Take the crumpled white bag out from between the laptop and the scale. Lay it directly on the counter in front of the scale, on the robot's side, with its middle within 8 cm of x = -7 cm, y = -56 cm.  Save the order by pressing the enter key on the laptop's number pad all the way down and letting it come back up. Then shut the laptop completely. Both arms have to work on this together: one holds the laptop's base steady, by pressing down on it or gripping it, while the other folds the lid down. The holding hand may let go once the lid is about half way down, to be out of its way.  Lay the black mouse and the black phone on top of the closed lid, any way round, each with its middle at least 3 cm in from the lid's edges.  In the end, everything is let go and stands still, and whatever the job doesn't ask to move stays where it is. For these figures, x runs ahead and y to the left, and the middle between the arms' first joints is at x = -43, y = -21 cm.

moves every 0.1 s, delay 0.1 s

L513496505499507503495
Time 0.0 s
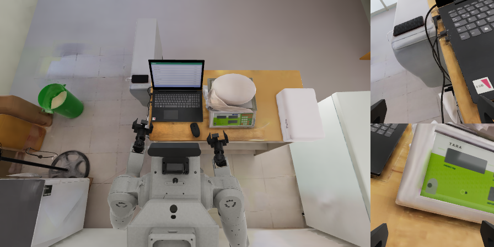C573 R557797329502541591595470511089e570781172 L431798349500541591594530487089e416795194

R497499500 L526490511498514505495
R498500500 L531485515498517507490
R499499501 L524481518499516509490
L526482516499517509490
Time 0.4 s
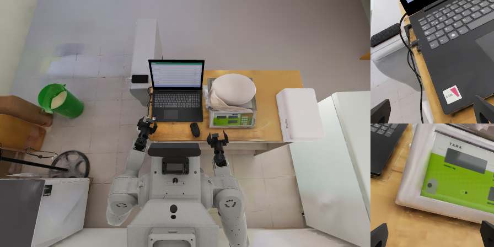C573 R557797329502541591595470511089e570781172 L442798352514546588589533468078e407795202

L529483515499517508490
L527483516499516508490
L527484517499516508490
L526485517499517508490
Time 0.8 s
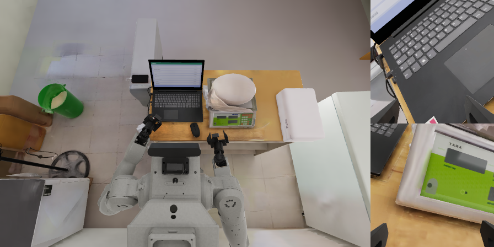C573 R557797329502541591595470511089e570781172 L455794356531552580575539446062e393794219

L524485518499516508490
R509500498496499505495 L523487518503517509490e480490548
R518500496493497510495 L525488518506518509490
R525497496492498511490 L525491516507518508490
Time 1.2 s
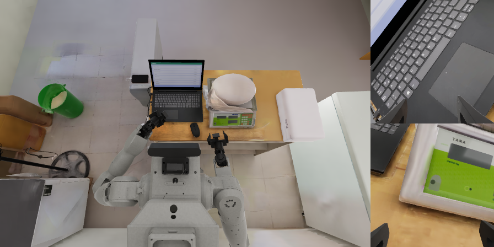C573 R558797329498544590596476514086e571781172 L466791361543557570555545430046e384791237

R520498495492497512490 L523493515507518508490
R519499495492496512490 L521493516508517508490
R520499495492496512490 L522493517508517508490
R514499497495499505490e502503505 L523493516507518508490
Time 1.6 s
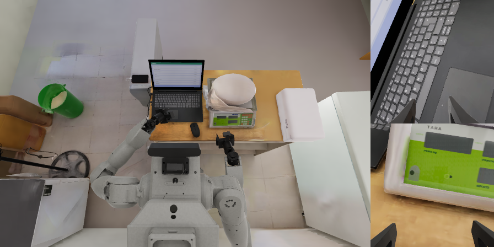C573 R567796327485553584598496520070e575781173 L478792365555557561530555422030e379787252

R504501500498500501495e495504503 L523493516507518508490
R496501501 L522492518508517508490
L523493516507517508490
L525493516507517507492
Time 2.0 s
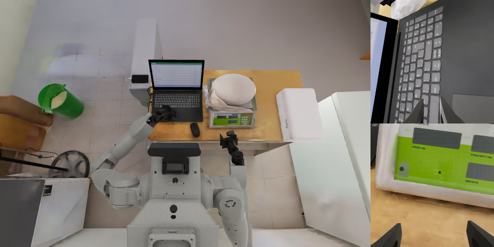C573 R570796327483555582598498521063e576782174 L488792369563559550503563422014e380783266

L526491516507518507494
L528491515507518507495
L527491516507518507500
L527492516507518506500
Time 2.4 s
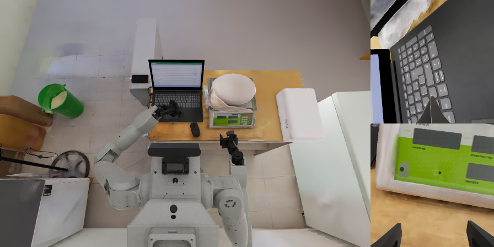C573 R570796327483555582598498521063e576782175 L498793373568564537476567430000e384780280

L528493515507517506500
L529495514507517507500
L530496514507518507500
L530497515508519505500
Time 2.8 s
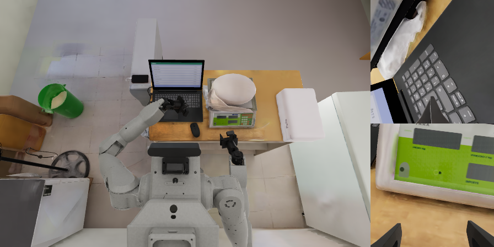C573 R570796327483555582598498521063e576782175 L509794377569568524453568444000e391777293

L529498515509519502500
Re494502500 L529502514508518502500
Re494502500 L529506514508518502500
L529504513508517502500
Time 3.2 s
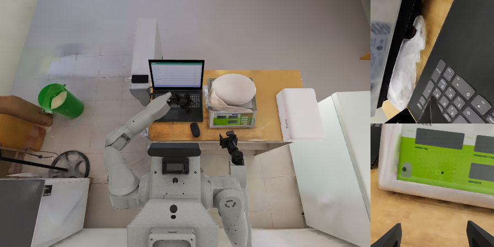C573 R569796327482555582598499522063e575782175 L520797382571570513437570467000e401774303

L525501511507514501500
L520500509506511501500
L511499506503506500500
L508499505503505500500
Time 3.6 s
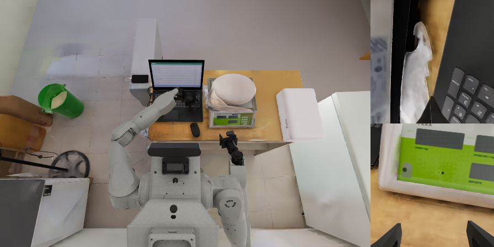C573 R569796327482555582598499522063e574783175 L529800386571571505431571484000e409772310

L509500505503506500500
L508500506503506501500
L510497503503505500500
L509497503503505500500
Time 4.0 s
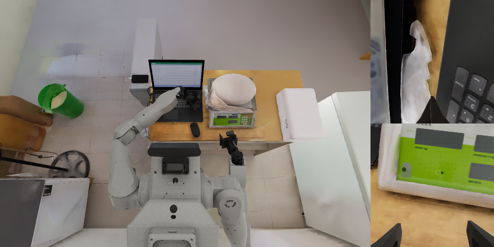C573 R569796327482555582598499522063e574783175 L531802387570571502429570491000e413771312

L508499503502505500500
Re494502500 L508499504502504501500
Re494502500 L506498504502504500500e502489510
L504496502502503500500e499490508
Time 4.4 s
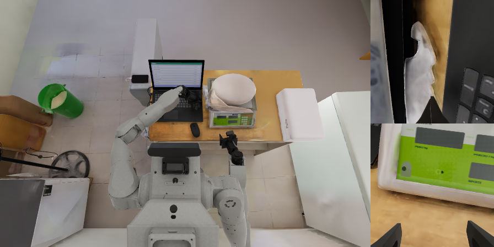C573 R569796327483555582598499522063e574783175 L534803388570571500429570497000e416770314

L499494504
L498493504
L499495502
L499496501
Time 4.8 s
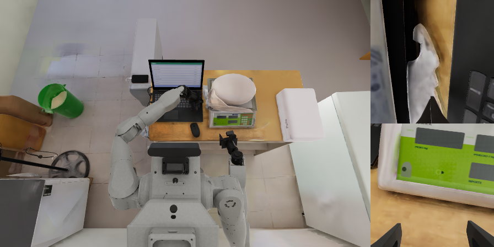C573 R569796327483555582598499522063e573783175 L535803388570572499428570499000e416768316

L499497501
L500498501
hold
hold
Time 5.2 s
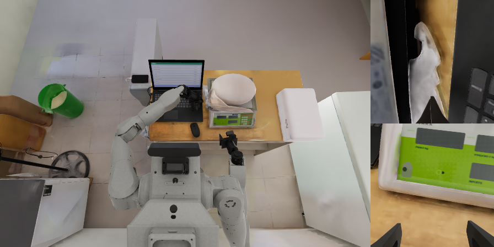C573 R569796327482555582598499522063e573783175 L535802388570572499428570500000e417768316

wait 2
L510505501
L520510502500500502500
L526513502
L530511498500501502500
L520510498e514495507
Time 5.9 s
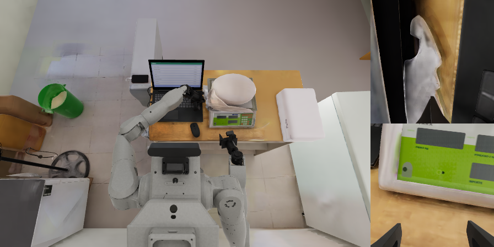C573 R569796327482555582598499522063e573783175 L540806390568573499427568500000e421768318

L510509499e504494505
L501509503
L497512505
L498514502
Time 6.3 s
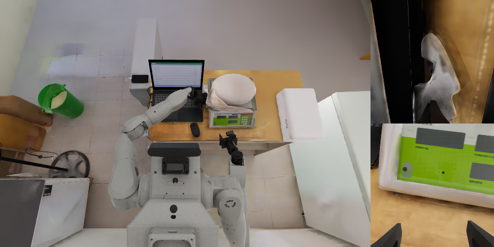C573 R569796327482555582598499522063e573783175 L546809389569573499427569501000e425767319

L499516500
L498514500
L497513499e498498501
L492513495499499504500e492497501
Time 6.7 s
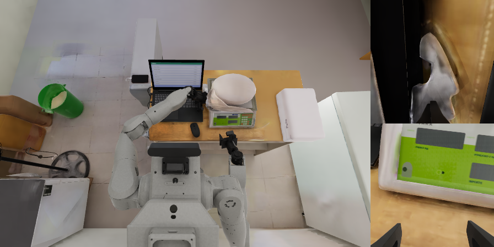C573 R569796327482555582598499522063e573783175 L546809390570572500428570501000e425767319

L487512491499499505500
Re494502500 L485511487499500505500
Re493502500 L484512487500500505500
L486512485499500504500
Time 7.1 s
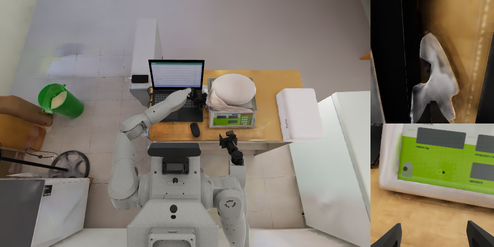C573 R569796327482555582598499522063e572783175 L545809388567574500426567501000e423766320

L488512482499500504500
L490513475499500504500e484503494
L493513468499500504500e483505492
L493514462499500505500
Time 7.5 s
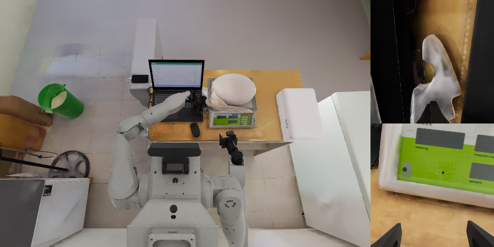C573 R569796327482555582598499522063e571784175 L542809381565576501424565501000e418766318

L494513459499500505500
L495514470498501504500
L496513470498501504500
L494512466499500505500
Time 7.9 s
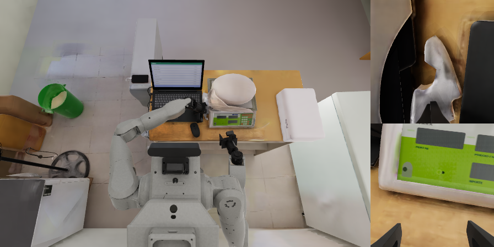C573 R569796327482555582598499522063e571784175 L542810370563578501422563501000e413768315

L495513461499500505500
L496513460498501505500
Re494502500 L496511461498500505500
Re493502500 L495510464499500505500
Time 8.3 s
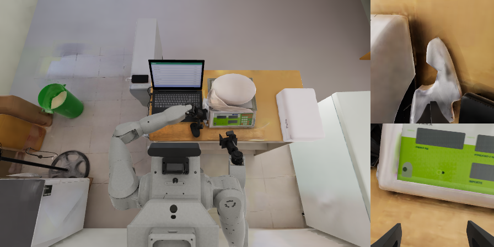C573 R569796327482555582598499522063e571784175 L542810357559581501419559501000e411770312

L495510462499500506500
L494510461499500507500
L496510463498501506500e499511488
L496510462498501506500e500512488
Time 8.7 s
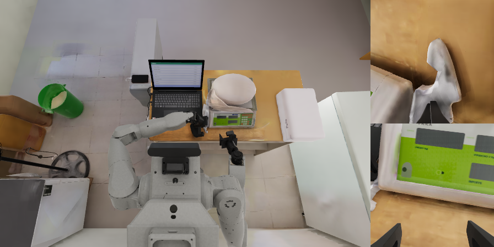C573 R569796327482555582598499522063e570784175 L542810344554584501416554501000e409772310

L496511459499500507500
L497511461498501507500
L497510468498501504500
L500504478
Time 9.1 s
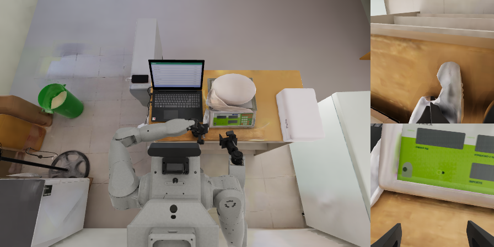C573 R569796327482555582598499522063e570784175 L540813332547588501412547501000e409775307

L498490486
L496476494
Re494502501 L497478502
Re493502501 L491481517
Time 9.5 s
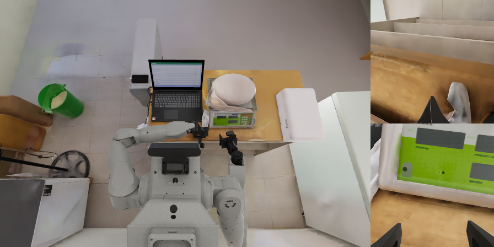C573 R569796327482555582598499522063e569784175 L540808326546589499411546501000e409775306

L483484522
L480488523
L480487527
L481487527
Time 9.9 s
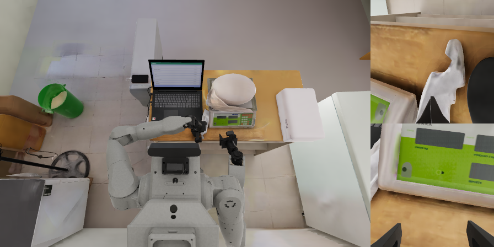C573 R569796327483555582598499522063e568785176 L535801334547588500412547500000e405771309

L480488526
R488500499499502500500 L482492533500499500500
R477500499498504500500 L486497535500499498500e493496500
R472498499499504501500 L489499532e496498499
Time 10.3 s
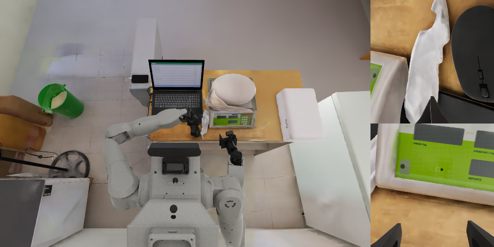C573 R568798326485557581598498519063e566785175 L528796345547588500412547501000e401767311

R475496500500505500500 L493503530499499497500
R477498499499506499500 L496508531499500496500
R476497499498505500500 L496509535499500496500
R474497500499505501500 L497507536499499496500
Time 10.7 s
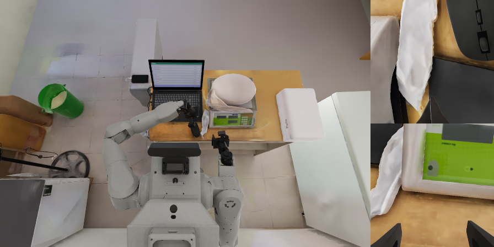C573 R557798325490559580599498513063e556787175 L525797359551586500414551501000e401766312

R476497501499505500500 L498506535500499496500
R476498500499505501500 L501504532500500496500
R487497500500503500500 L502502519500500497500
R490497500500503500500 L502502516500500497500
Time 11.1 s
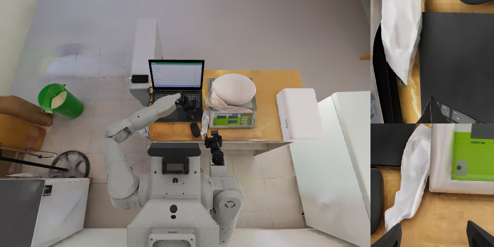C573 R546798325494560579600499507063e546787176 L523800372556583499417556499000e402765313

R490499499499503500500 L502502515
R488498500e498501501 L501503516500500498500
R490498500500502500500e503501502 L501501514
R493498500 L501501511
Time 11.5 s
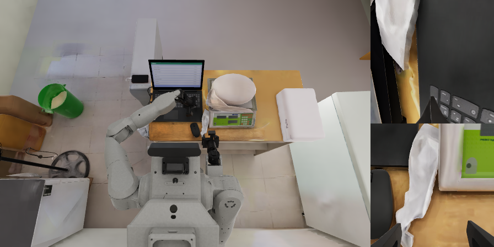C573 R543798325498561579600500503063e542787176 L523801378558581499419558499000e404765314

R495498500499501500500 L502501508500500499500
R496498500 L502500507
R495497501500502500500e503501502 L502501507500500498500
R495498501e505501501 L501501508
